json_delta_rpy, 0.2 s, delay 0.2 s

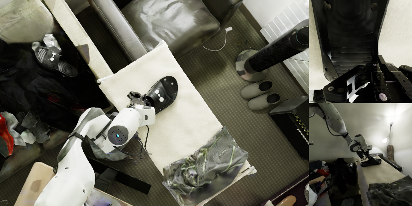R 644 -73 175, 51 -2 -86, 32 93 16, 7. Camera 545 -158 1298, 8 3 -100, 40 -92 0

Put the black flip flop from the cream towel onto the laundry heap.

{"arm": {"rotation": {"roll": 0.2, "pitch": 0.2, "yaw": -0.1}, "grip": 0.00}}
